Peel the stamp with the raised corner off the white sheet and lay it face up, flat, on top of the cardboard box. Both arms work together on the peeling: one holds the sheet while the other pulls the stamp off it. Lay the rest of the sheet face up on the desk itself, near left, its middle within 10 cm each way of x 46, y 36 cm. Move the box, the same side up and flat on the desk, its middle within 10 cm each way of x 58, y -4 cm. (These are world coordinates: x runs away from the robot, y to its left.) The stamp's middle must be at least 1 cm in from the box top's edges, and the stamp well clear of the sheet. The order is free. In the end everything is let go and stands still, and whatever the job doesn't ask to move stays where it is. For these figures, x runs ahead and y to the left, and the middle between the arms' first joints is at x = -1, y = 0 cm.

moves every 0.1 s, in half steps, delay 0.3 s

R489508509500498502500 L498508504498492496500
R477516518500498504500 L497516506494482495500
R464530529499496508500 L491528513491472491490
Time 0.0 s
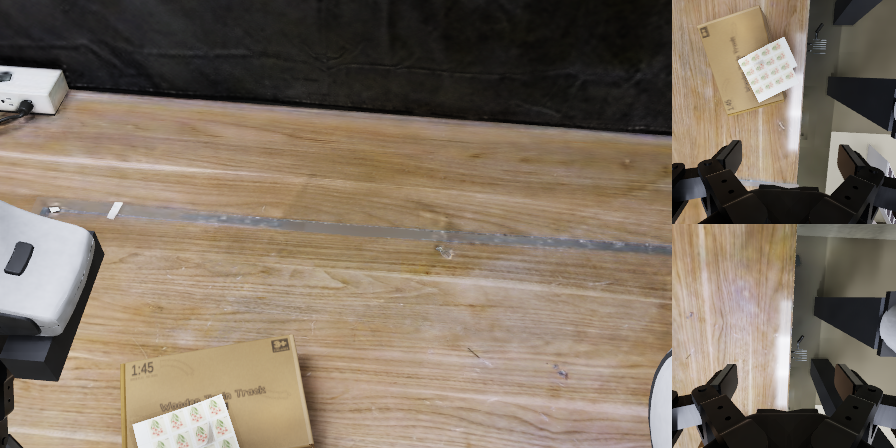C551 R565630297501600498492498400085e553544181 L442627312500600501491501400085e429544193

R459534534499494508500 L491532517491468489490
R455534536501494510500 L491532517489468487486
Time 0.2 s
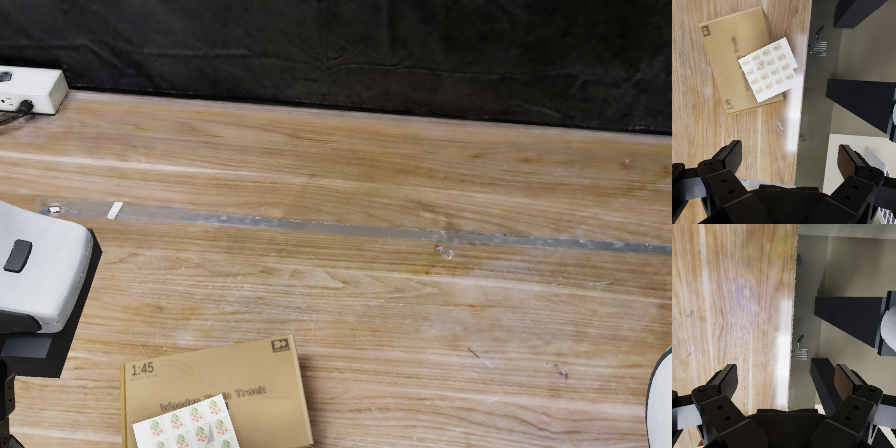C551 R564631298500600498493498400085e554543182 L442628312502600500496500400085e429543194

R455532536501496510500 L493532515489466487494
R457532534499494510495 L493530517489466489489
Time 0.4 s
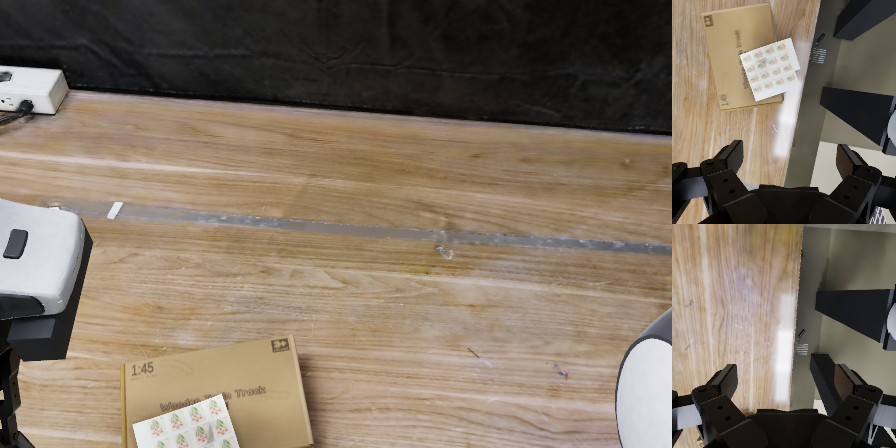C551 R560634301497600498495497400085e555542186 L441632313505600497507497400079e430542198

R457532536499494508495 L493532515491466489494
R455532538501496508500 L493532517491468487488
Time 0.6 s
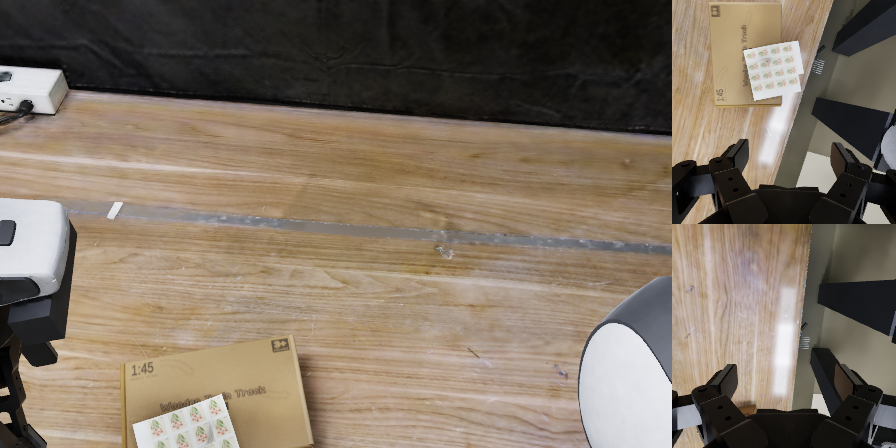C551 R555637305494600498497498400085e556540191 L440635314511599494520492402071e431540202

R457532536501494508500 L493532517489468487492
R457534536499494510500 L491532517489466489488
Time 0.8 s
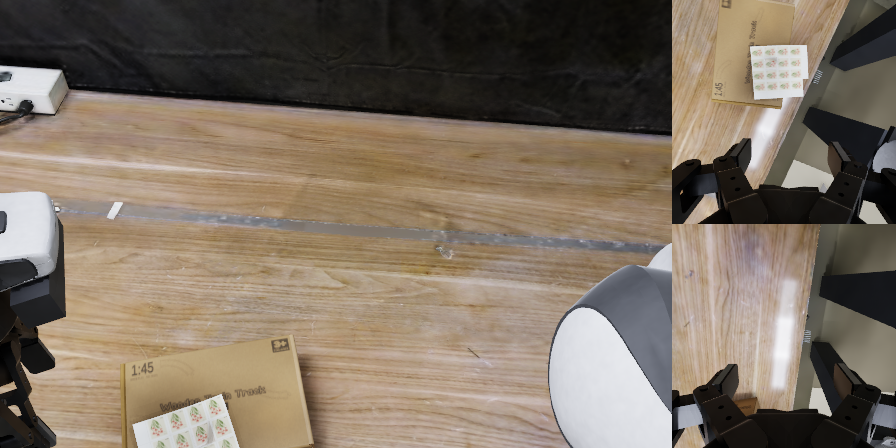C551 R549642309490599497500497400080e557538198 L439639316517598491535486407064e431538208

R457534536499494510500 L492530519489466489494
R455534536501494510500 L493532517491466487489
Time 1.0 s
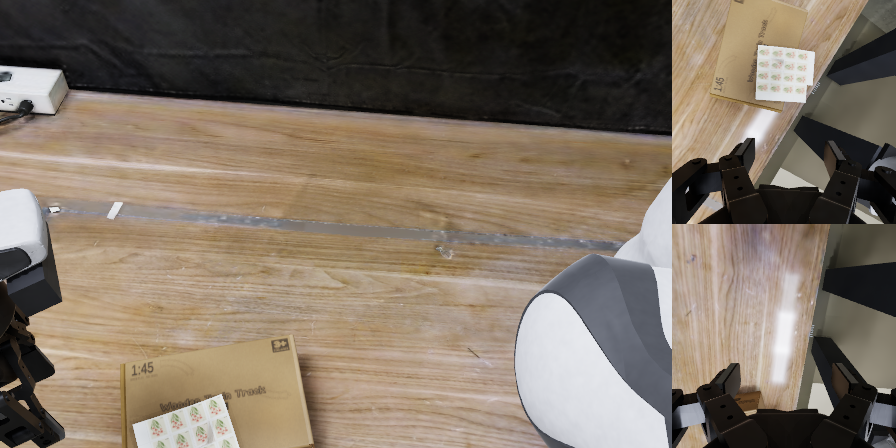C551 R546644312488599497502497400080e557537203 L438642317522597490543482411059e431538211

R455532536501496510500 L491532517491466487494
R457532536499496510495 L493532517491466489489
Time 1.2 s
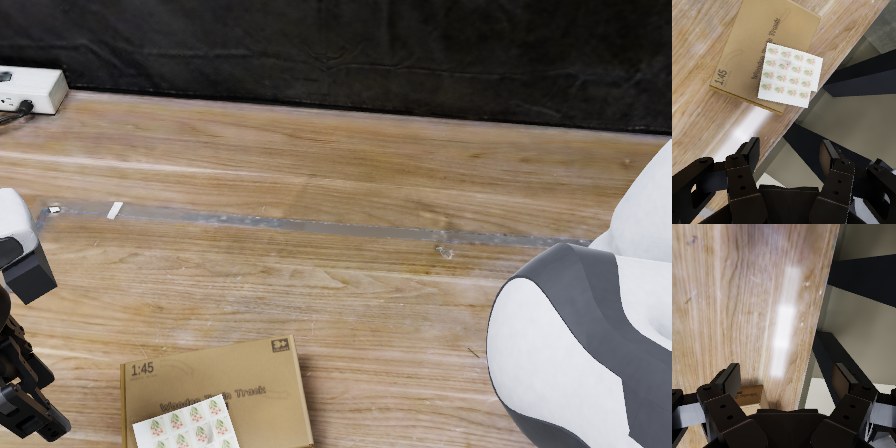C551 R541648315484599496504497400080e557536209 L437646319527596489553476419052e431537216

R457534536499494508495 L493532515489468489494
R455534536499494508500 L491532517489468487487
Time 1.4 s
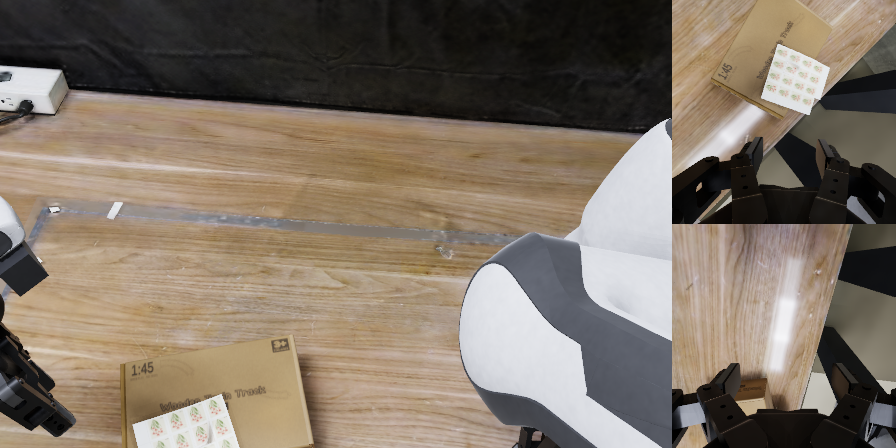C551 R537651319481598496506497400080e557536215 L436649320533594490562470427046e430536220

R453532536501494510500 L492532519489466487492
R457532536501494510500 L492532519491466489488
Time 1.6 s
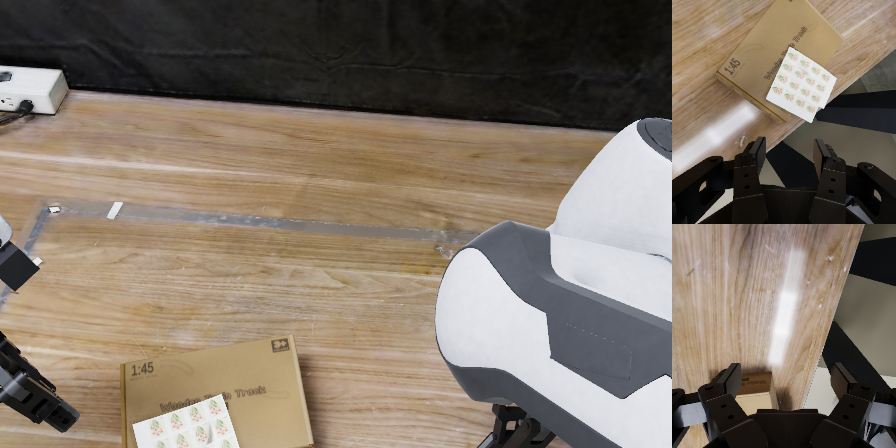C551 R532655322478597495508497400077e556536221 L435652321538592491569465437041e430536224

R459534536501496510500 L493532517491468489494
R455534536499496510500 L491532515491466489489
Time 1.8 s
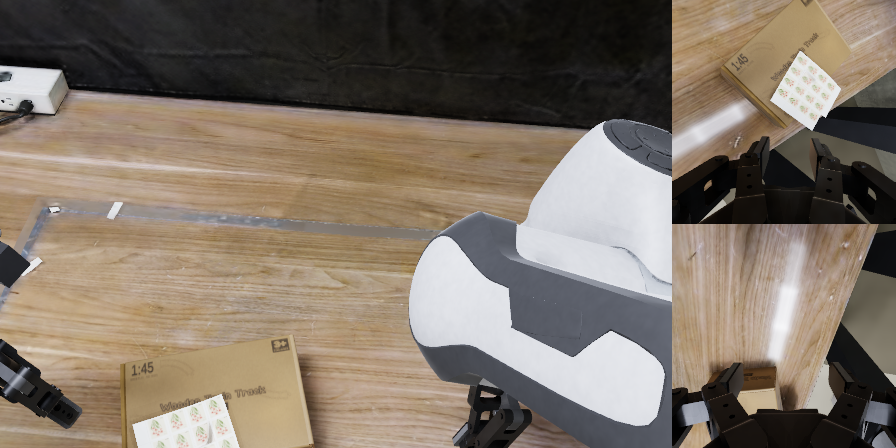C551 R527658326475597495510497401075e555536228 L434656323544590492575459448034e429536229

R453532536499494510500 L491534515489466487494
R455532536499494508495 L493532517489466487489
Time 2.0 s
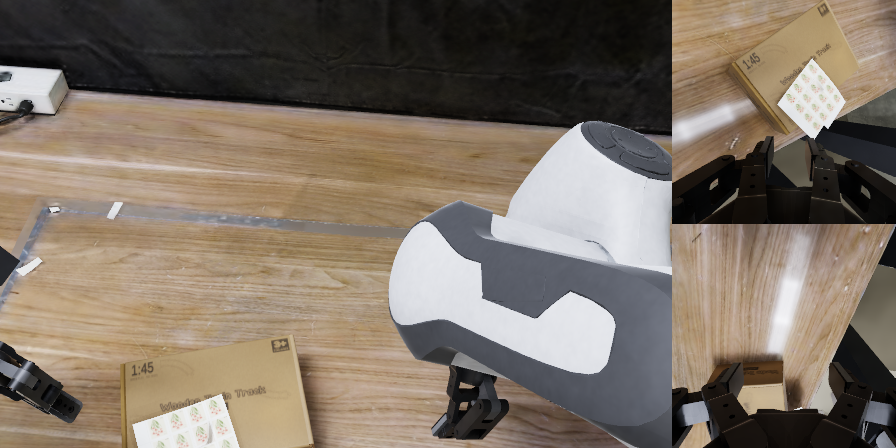C551 R523662329472596494512498401075e554538234 L433659325548587495579454460027e429536233

R457534536501494510495 L492534519491466489494
R459532534501494510500 L490530519491470491489
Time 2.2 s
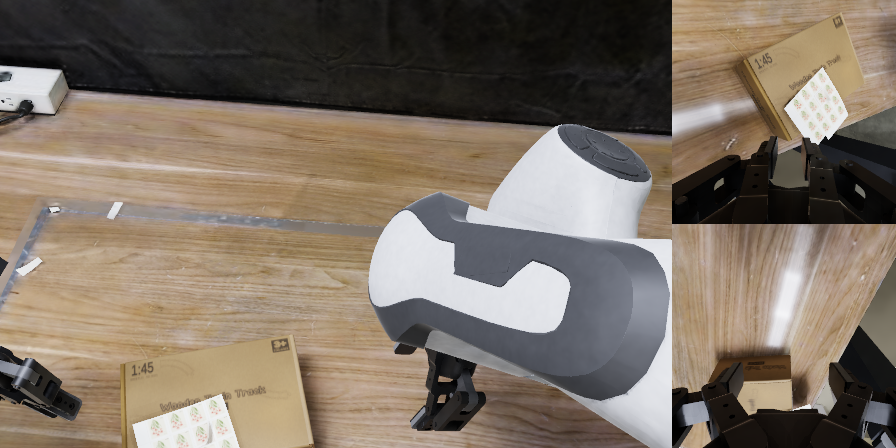C551 R518665333469595494514498401075e552539240 L432663326553585498581449472021e428536237

R466526529501496508500 L495524512493476491494
R474518522 L495518512493480493494
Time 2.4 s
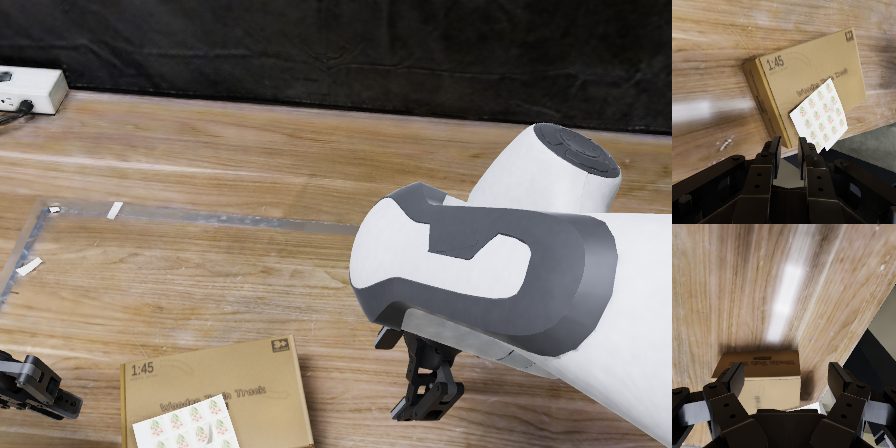C551 R514669336466594493517498401072e551541246 L432666327557582502582444485015e427537241

R485510511 L497510508498488496500
R487512509498498504500 L497510506498492496494
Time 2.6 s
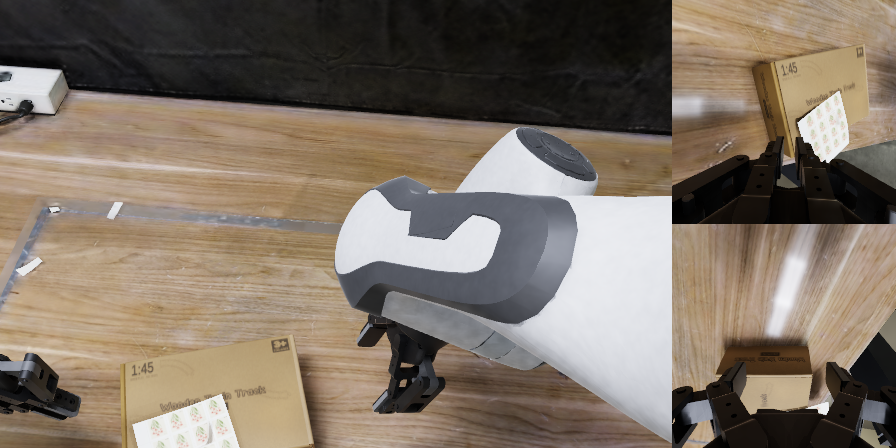C551 R510672340463593492519499402070e549544251 L431669329559581505581441496010e427537244

R485510511 L499510506498490496494
R485512513 L497514506496488496500
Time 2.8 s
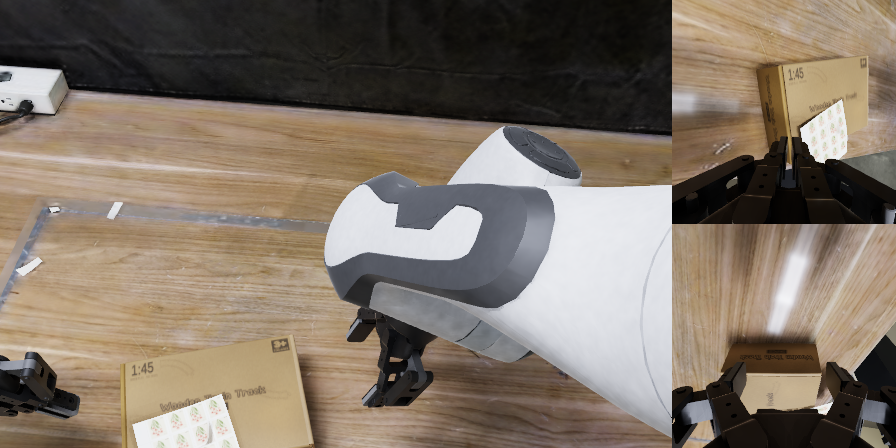C551 R507673342462592492520499402070e549545253 L430671330561579507579439502006e426538247

R487510511500498502500 L497510506498490496500
R489508509 L499506506498492496500
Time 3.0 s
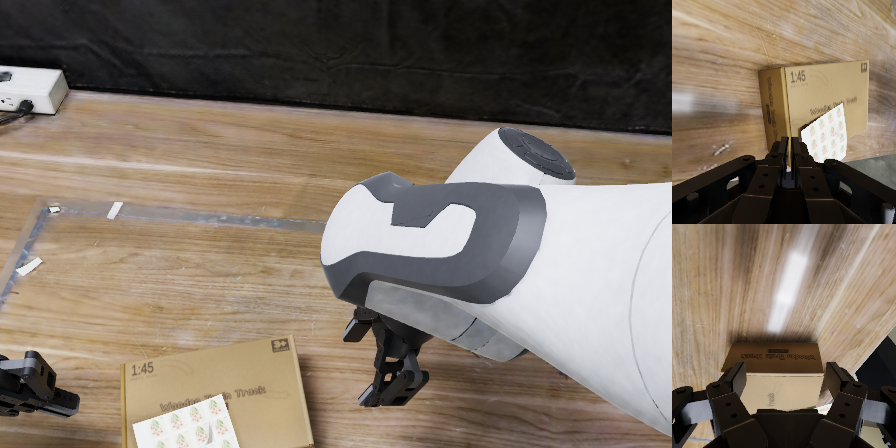C551 R506674342461592491520499402070e548546255 L430671330561579509578438505003e426538248

R489508509500500504500 L496508504498492498500
R489510509 L498508504498492498499
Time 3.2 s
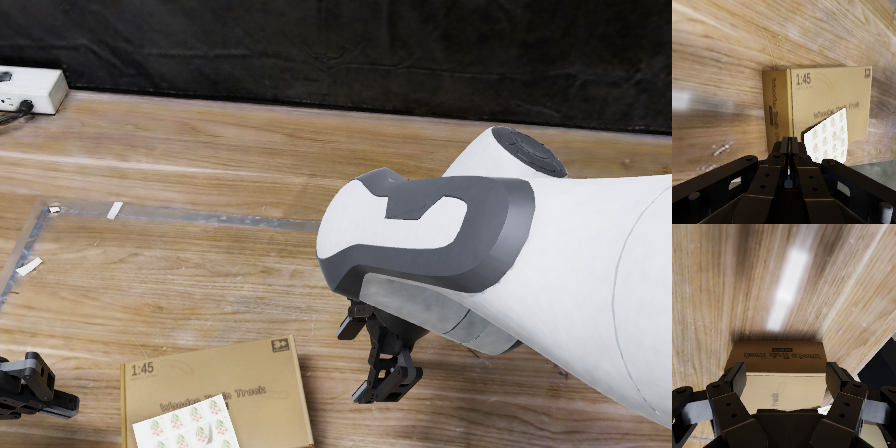C551 R505675343461592491521499402070e548547257 L430673331562578510577437509001e426538249

R491508507500498502500 L498508504498494498499
R494506504 L498506502
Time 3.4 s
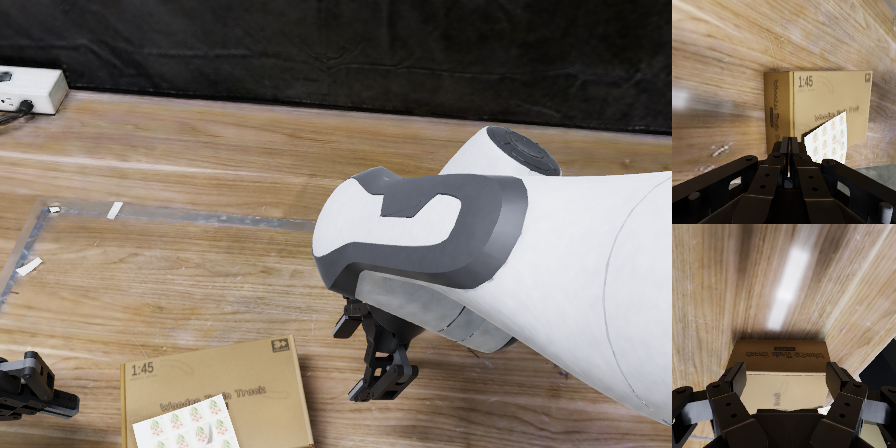C551 R504676344460591491521499402070e548547258 L430673331562577511576437512001e426539250

hold
hold
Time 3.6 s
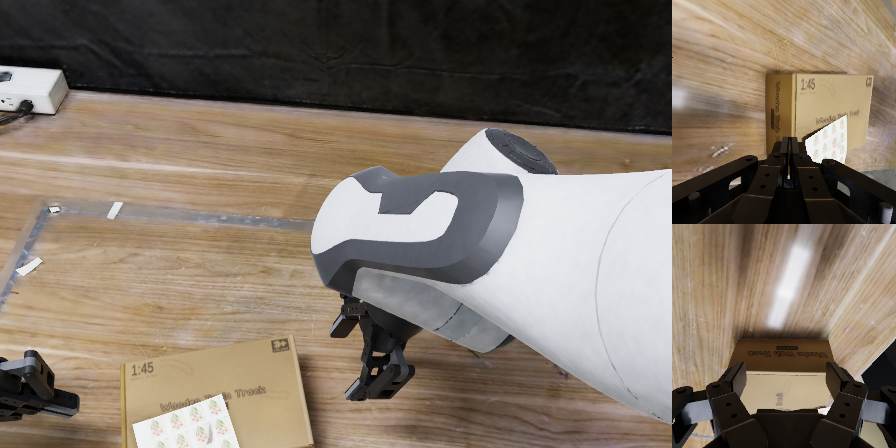C551 R503677345459591491521500402070e548548259 L429674331563577512576436515001e426539250

hold
hold
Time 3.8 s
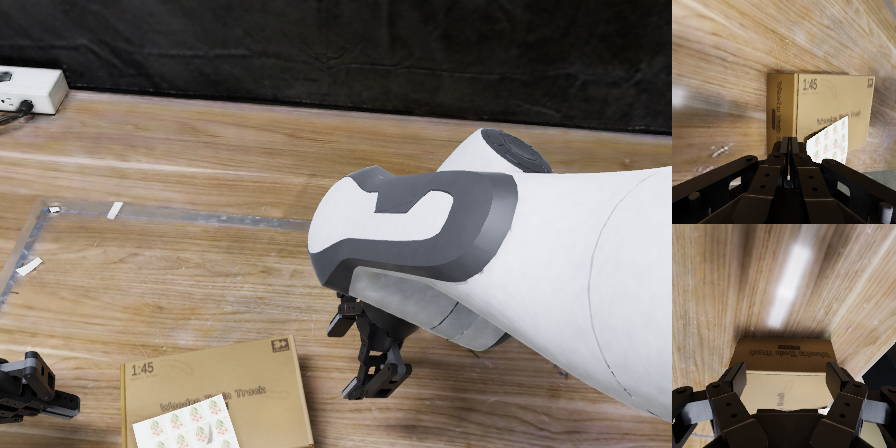C551 R502677345459591491522500402070e547548259 L429675331563577512575436515001e425539251

R496524500 L504524502
R492548499 L508546503
R486568499 L514568505
R484562499 L515562507
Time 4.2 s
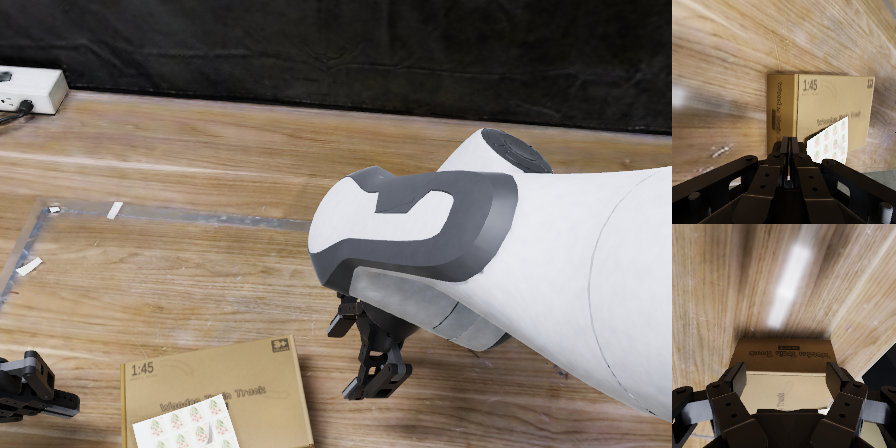C551 R502678345459591490522500402070e547549260 L429675331563577513575436516001e425539252

R486548501 L511550507
R490530501 L506532503
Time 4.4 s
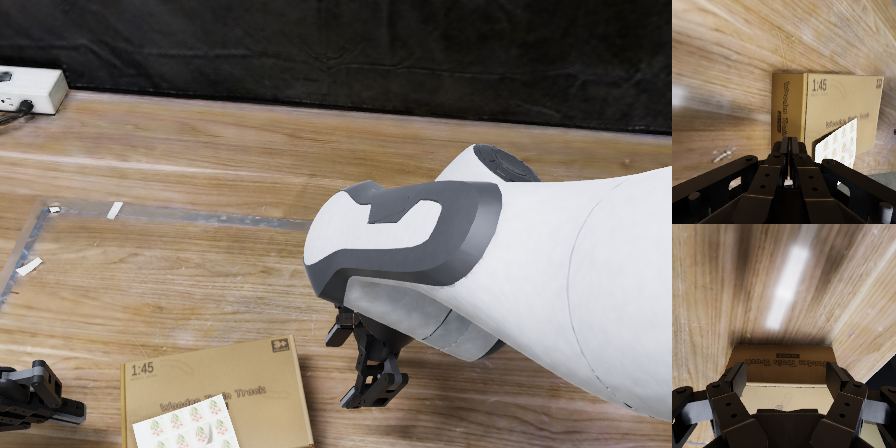C551 R502684345460591490522499402070e546551263 L430681331563577512575436516001e425541257

R484520499 L514522505
R478514498 L521516506
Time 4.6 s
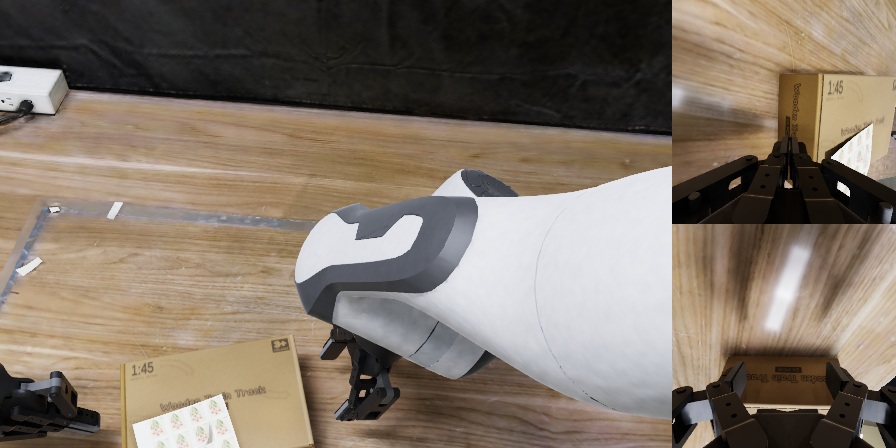C551 R500690344460591490522499402070e545554267 L432687332563577512575436516001e425543263

R478512498 L521514506
R484508499 L516508505
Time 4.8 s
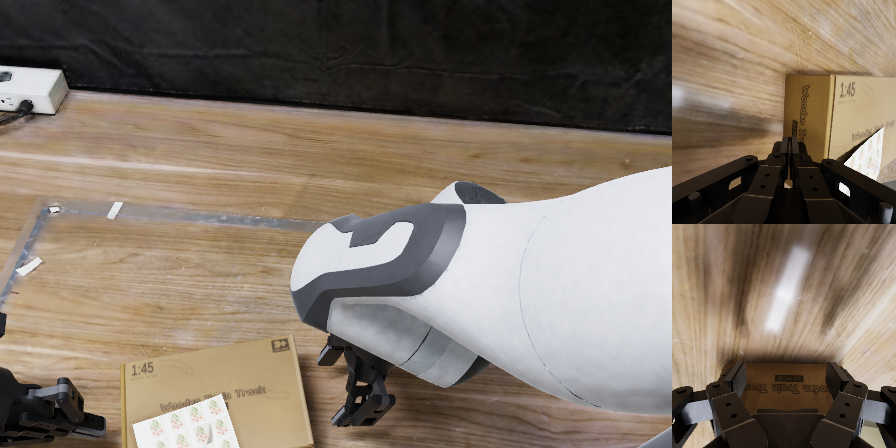C551 R499693344459591490522499402070e545556269 L433690332563577512575436516001e426545266

R486502499 L512502505
R484500499 L512502503
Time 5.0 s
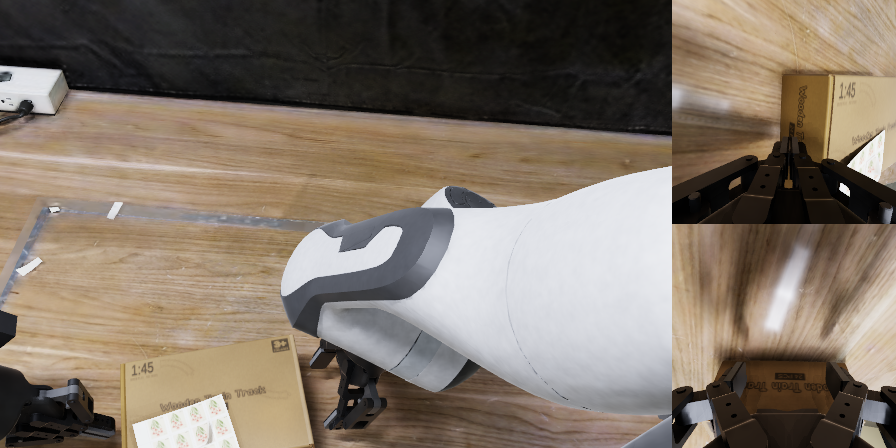C551 R496695344459591490522499403070e544556269 L436692333563577512575436516001e426546267

R488502499 L510502503
R490502499 L512502501
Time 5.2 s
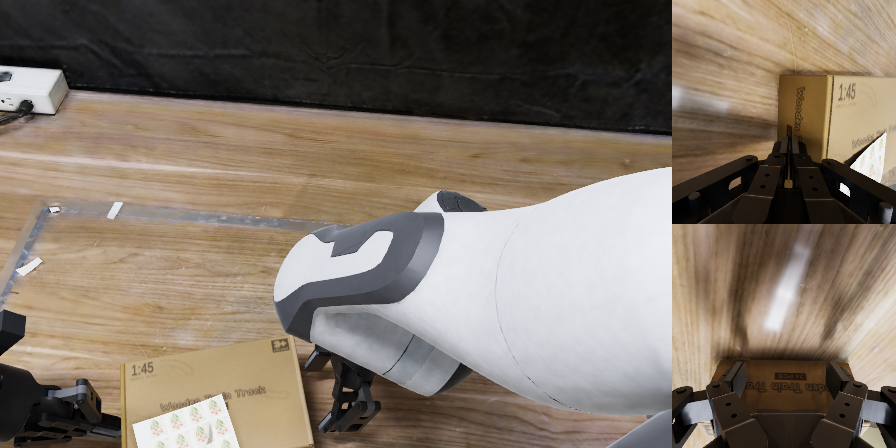C551 R495695344459591490522499403070e543557270 L437692333563577512575436516001e427546268

R486502497 L518500502
R482502496 L520500502
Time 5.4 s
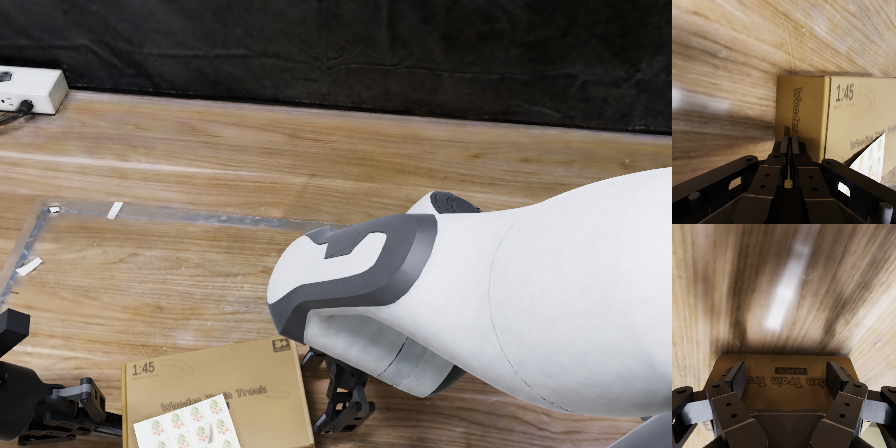C551 R494695343459591490522500402070e543557270 L437693333563577513575436516001e427546268

R482502496 L520500502
R483500493 L518500502
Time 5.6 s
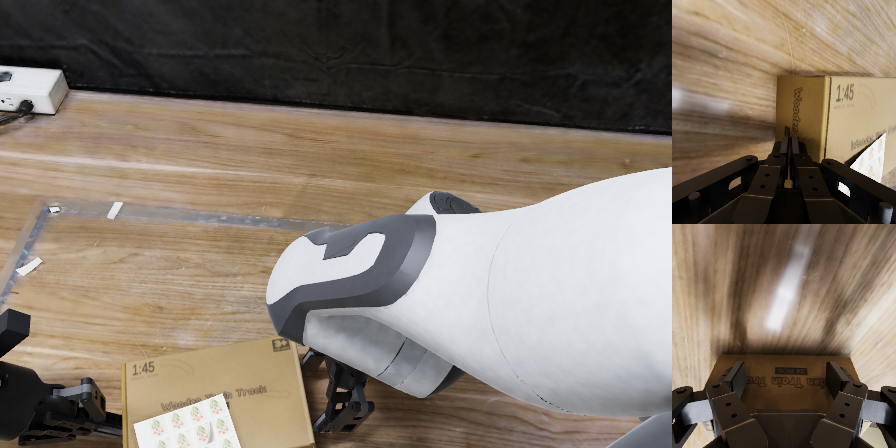C551 R494695344460591491522500402070e543557270 L437693333562577513575436516001e427546268

R483500493 L518500502
R483500493 L518500502
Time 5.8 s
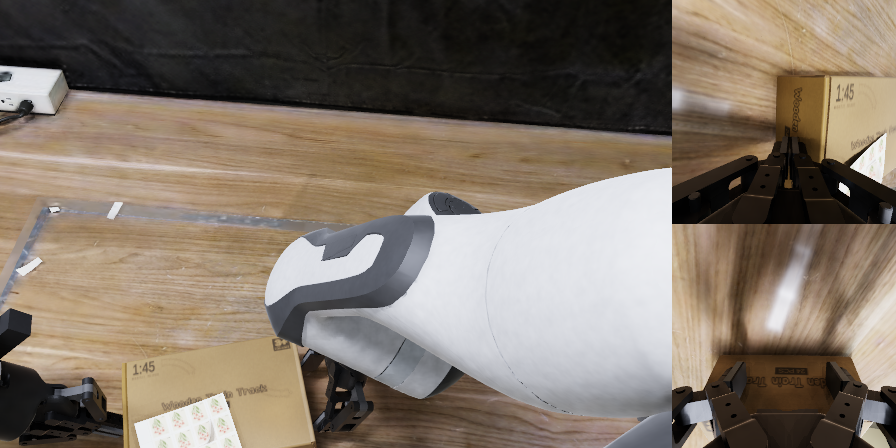C551 R494696344460591491521500402070e543557270 L437693333562577513576437516001e427546268

R483500493 L518500502
R483500493 L518500502
R483500493 L518500502
R483500493 L518500502
R483500493 L518500502
R483500493 L518500502
R483500493 L518500502
R483500493 L518500502
R483500493 L518500502
R483486493 L518486502
R483472493 L518472502
R498456498498502502500 L533456513500504498499
R512452501498504502500 L546448522500508496499
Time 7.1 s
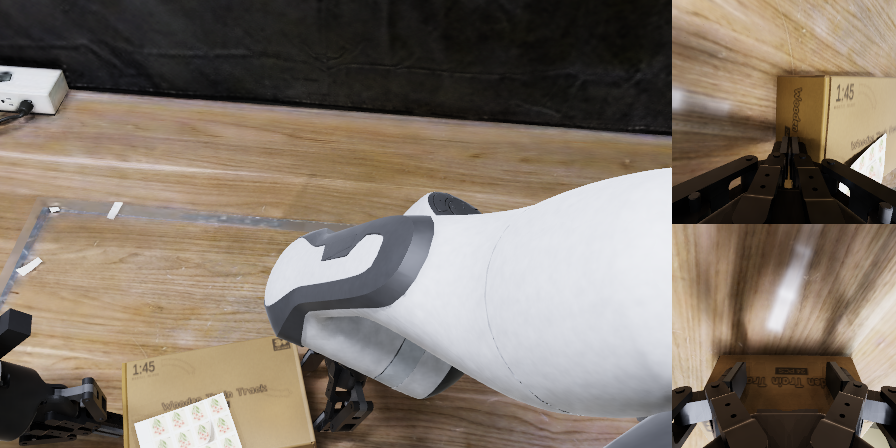C551 R494695344460591491521500402070e543557270 L437693334562577513576437516001e427546267

R531472507498506502500 L565468535500510496499
R537490513498508502500 L572490542498512498499
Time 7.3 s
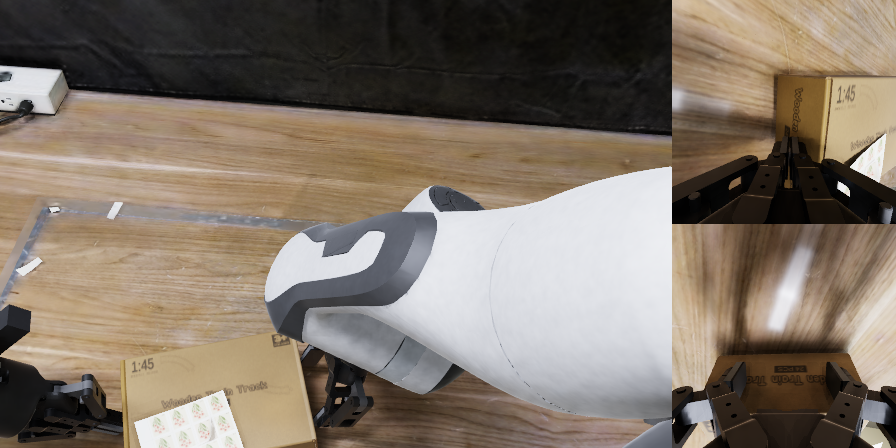C551 R494692345460591492521500402070e543556268 L438690334562578513576437516001e427545265

R531500513498508502500 L566502541498510498499
R529496516498508502500 L564500541500510498499
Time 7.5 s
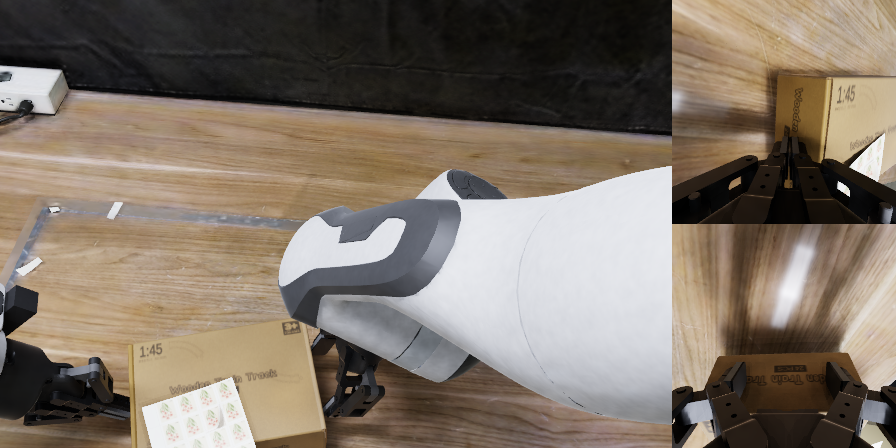C551 R498688346459591493518500402070e545553266 L442685337563577512576436513001e429543263

R527494516498508504500 L564494541500510498499
R529496516498506504500 L563494539500510498499
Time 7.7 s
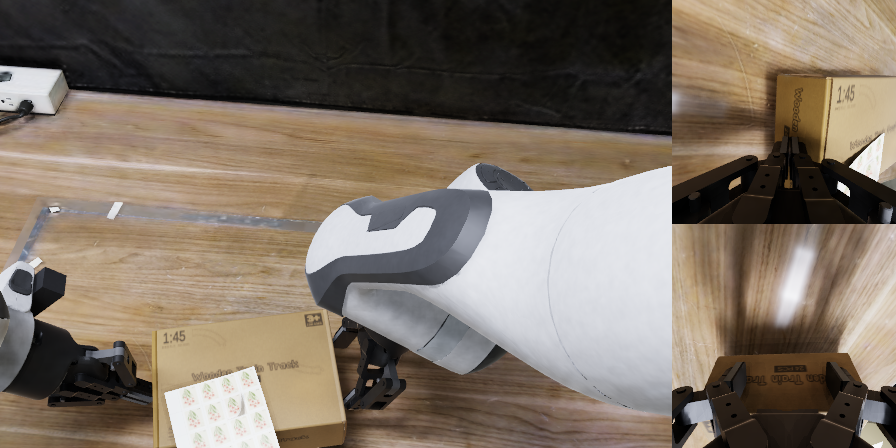C551 R505688348459591494514500401070e547553266 L448685341563577509577437511001e430544265

R532498517500506502500 L567496538498510498499
R530496518500508502500 L566496541498510498499
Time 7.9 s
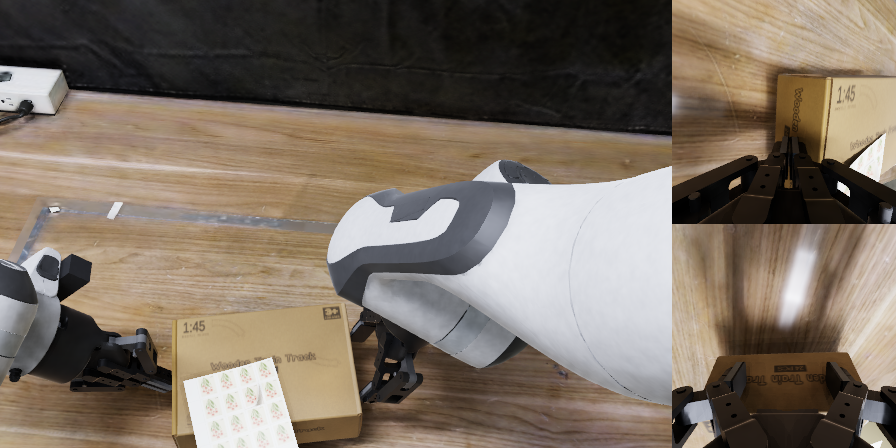C551 R509688350459591496511500401070e548553266 L452685345563577507577437508001e432546268

R527496516500508502500 L563494539498510498499
R530496518498506504500 L565496539500510496499
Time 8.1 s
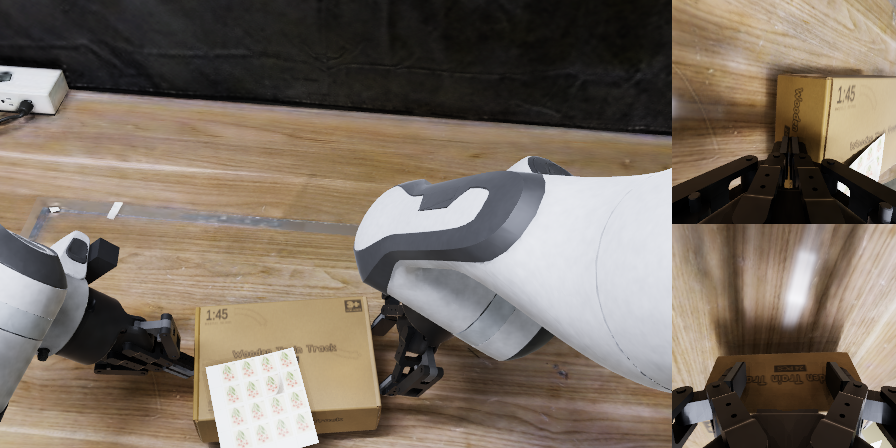C551 R515688352459591497508500400070e550553267 L458685349563577505577437505001e433547271

R528498520498506504500 L565496539500510496499
R526498518498506504500 L563496539498510498499
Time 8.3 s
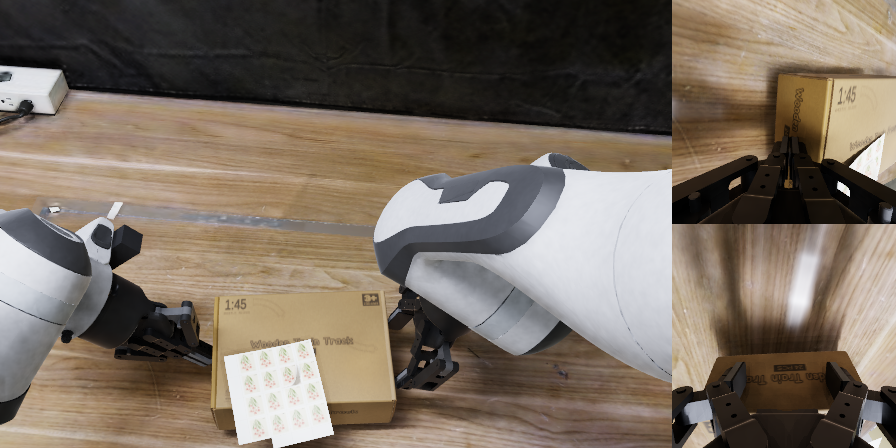C551 R521688355459591499504500400070e551554267 L463685353563578503578437503001e435549273

R528496518500508502500 L565496539498510500499
R528496520500508502500 L567496538500510498499
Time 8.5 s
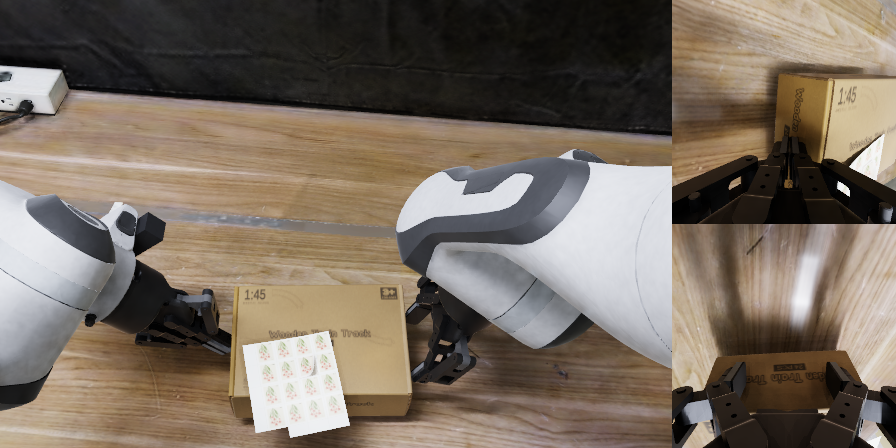C551 R526688357459591500501500400070e553554268 L468685357564577501577436500001e436551276

R526496520500506502500 L563494537500510496499
R528498520498506504500 L565496537498510498499
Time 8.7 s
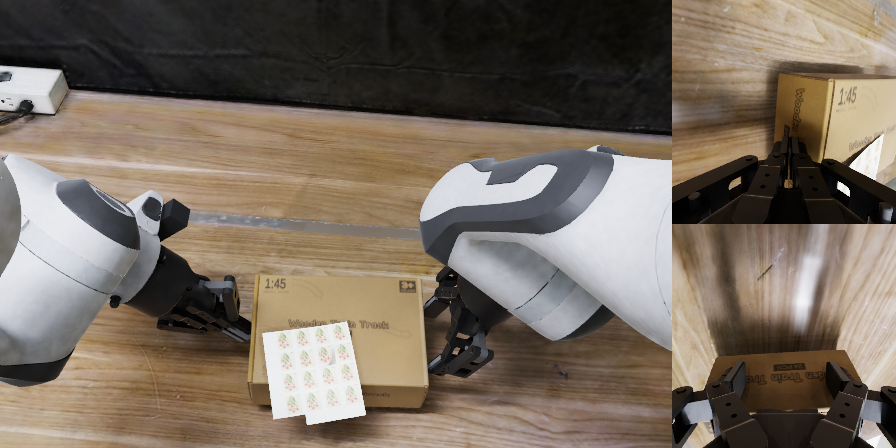C551 R531688359459591501498500400070e555555269 L474685361563577498577437498001e438553279

R524498518498506504500 L563496535498510498499
R524498518498506502500 L561496533498508498499
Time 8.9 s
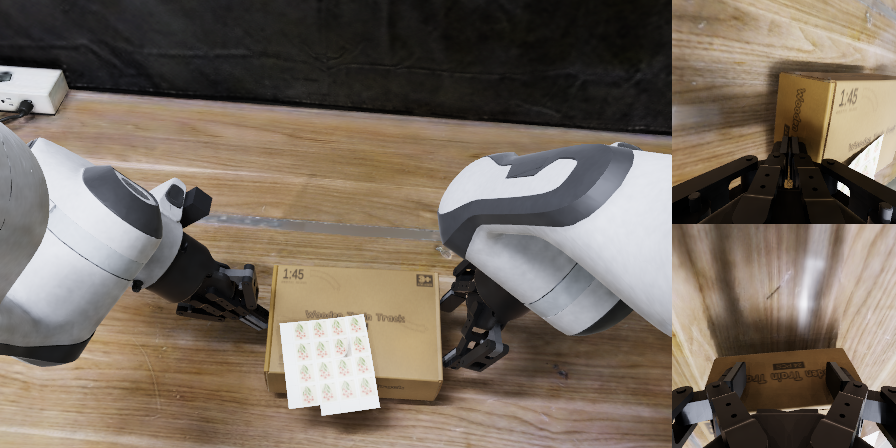C551 R536688361459591503494501400070e556555269 L479685366563577497577437495001e439556282

R505498510 L544498520
R493508507500502502500 L529506512500504498499
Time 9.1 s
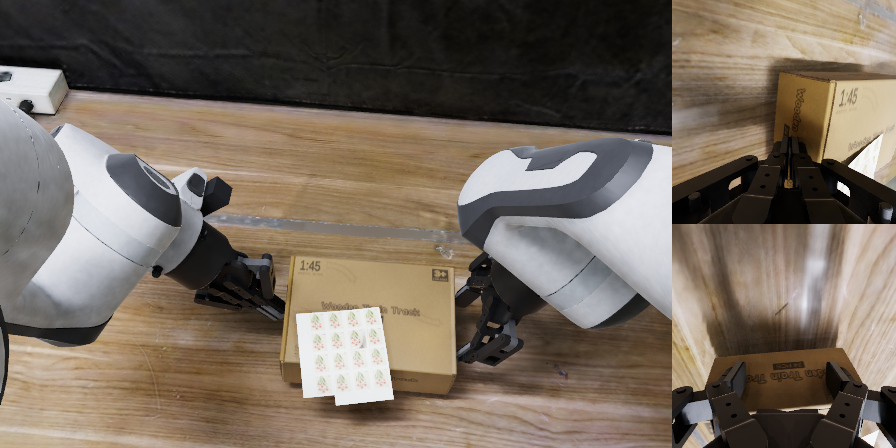C551 R541688363459591504491500400070e557556270 L484686369563577494577436492001e441558284

R490516503 L527514506
R492522505 L529518506
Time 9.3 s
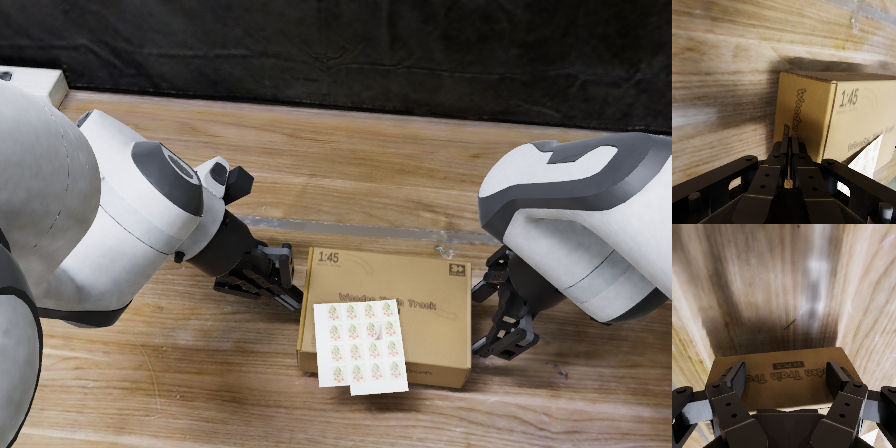C551 R546688365459591505489500401070e559557271 L489686373563577492577436491001e443561287

R488512505 L525510506
R484508503 L520504502
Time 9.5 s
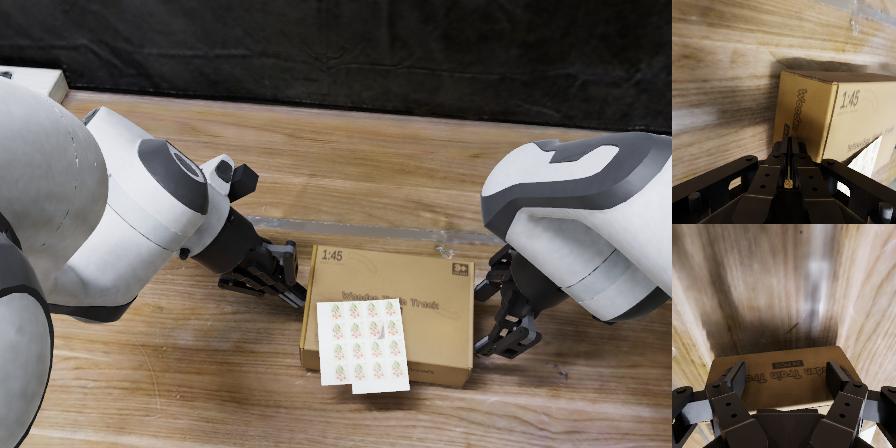C551 R546689365460591505488500401070e559558272 L489687374563577492577436490001e443562288

R482508502 L518506500
R482514500 L518510498
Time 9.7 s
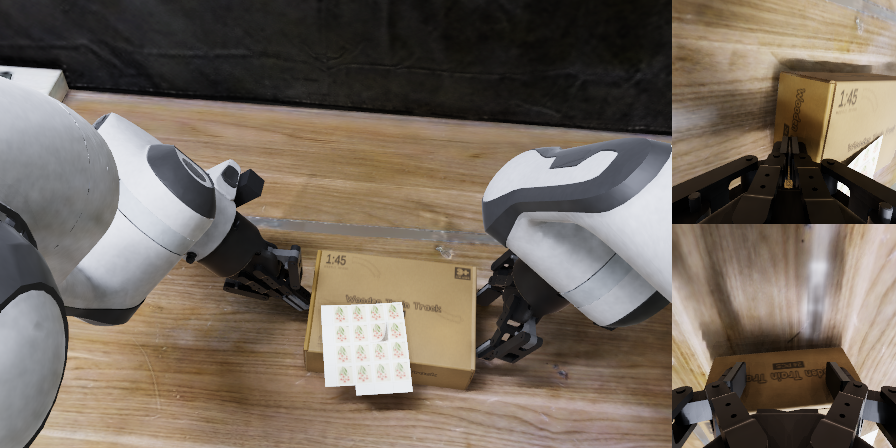C551 R547692366460591505488500401070e559559273 L490690374563577491577437490001e443564290

R482514500 L518512498
R482512502 L518510498
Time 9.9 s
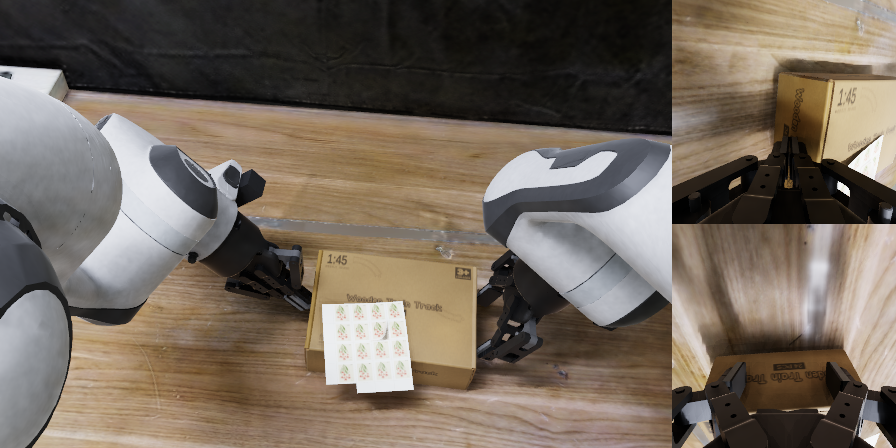C551 R547693366460591505488500401070e559559274 L490690375563577492577437490001e444565290

R482506502 L516506499
R482506502 L516506499
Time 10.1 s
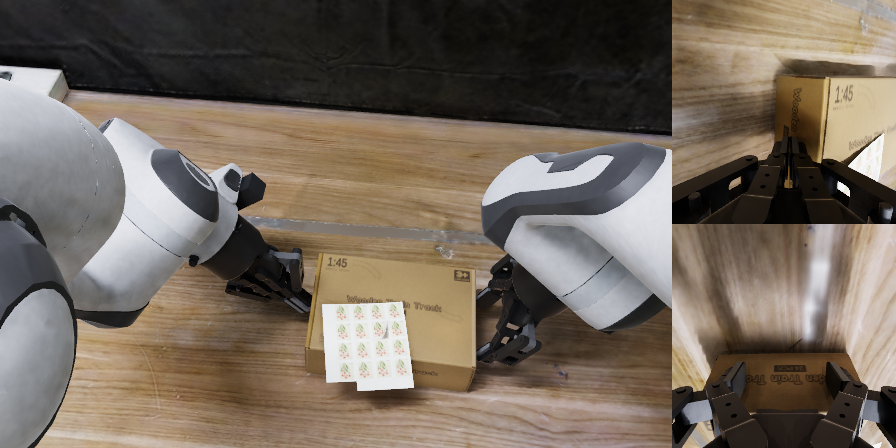C551 R547695366460591505488500401070e559560275 L490692375563577492577437490001e444565291

R482502500 L516506499
R482502500 L516506499
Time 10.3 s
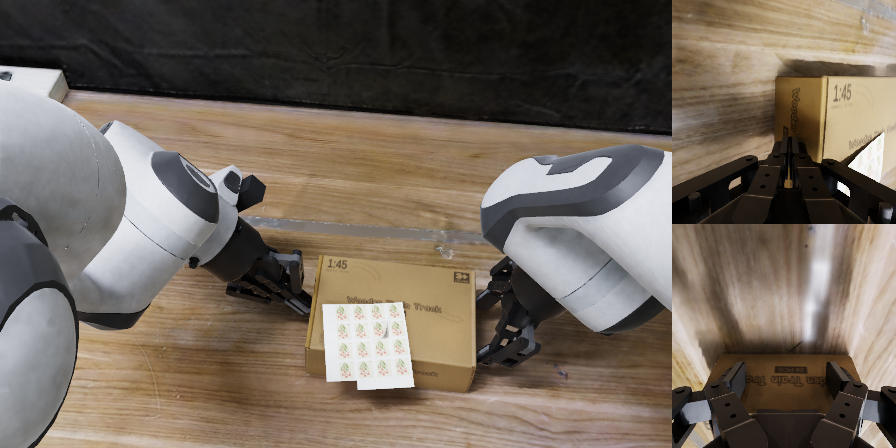C551 R547695366460591505488500401070e560561275 L490692375563577492576436490001e444566291

R482502500 L516506499
R482502500 L516506499
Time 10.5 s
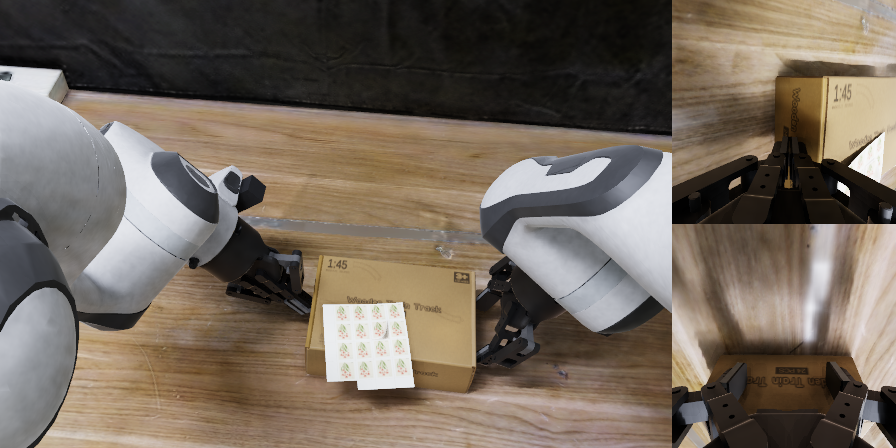C551 R547696366459591505488500401070e560561275 L490692375563577492576436490001e444566291

R482502500 L516506499
R482502500 L516506499
R482502500 L516506499
R482502500 L516506499
R482502500 L516506499
R482502500 L516506499
R482502500 L516506499
R482502500 L516506499
R496498498 L502500500
R512492497 L488496501
R526478494498498500500 L469488495499494494499
R538462493500498496500 L453478488499488488499
R521450492499496492493 L463474471498482482514
R503450490499496490493 L485476463496476478507
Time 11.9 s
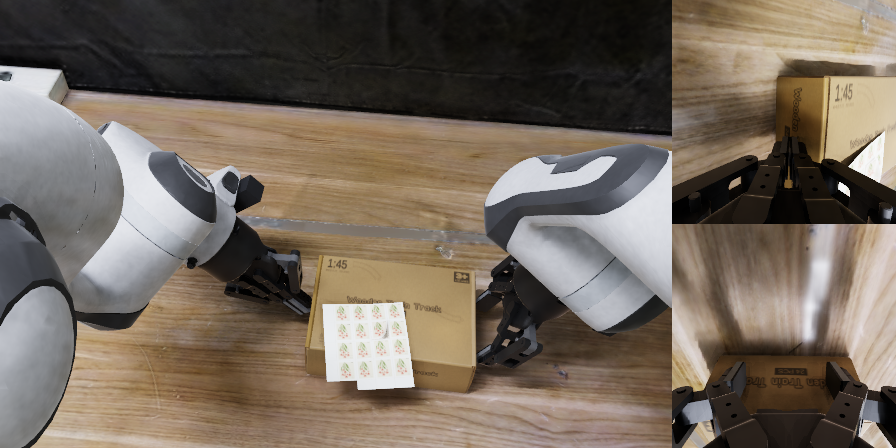C551 R549695366459591505488500401070e560560275 L489692375564576492576435491001e443565291

R493452491499496488492 L496480458498474478512
R499452492499496488500 L491480461498474478508
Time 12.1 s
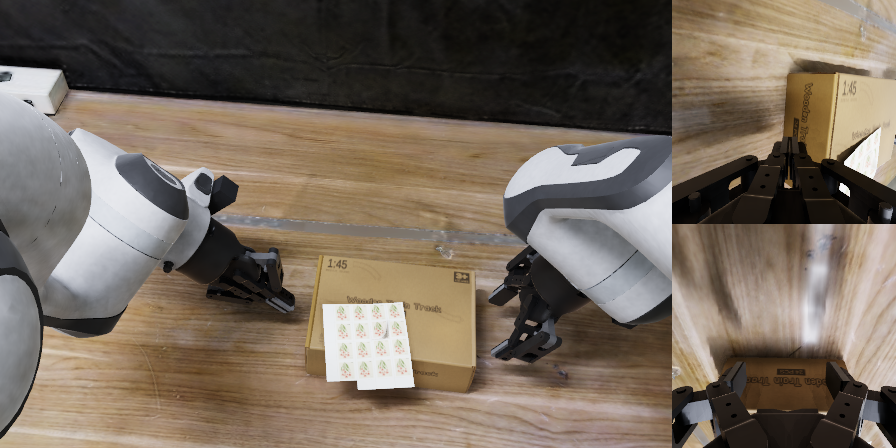C551 R553690365460592505490501401069e561558273 L484690373569573495573431496002e439563289

R499452490497498488494 L487478461498474476510
R495454492497498488500 L491478461498476476505
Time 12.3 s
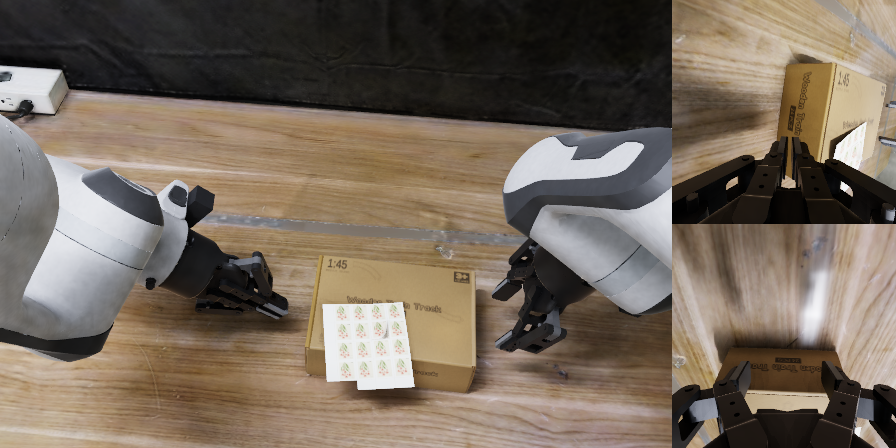C551 R552685365464593504491501400063e560555269 L483688369575567501567425504007e437560287

R485460491499496486495 L499484460498476478509
R479466492499496486500 L503484460498474478505
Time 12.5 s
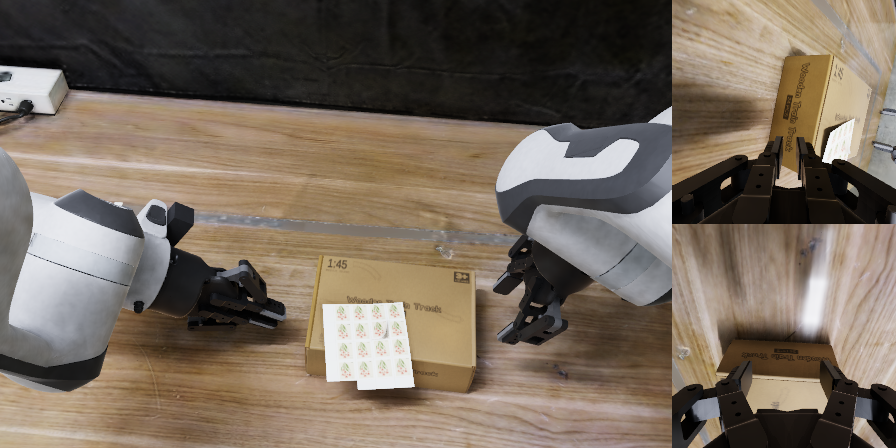C551 R552680364468595503493501400060e558553266 L481685366580560508559420511014e434557284

R465476491499496486495 L513490459500474478510
R455482494499496486500 L516494456500474478506
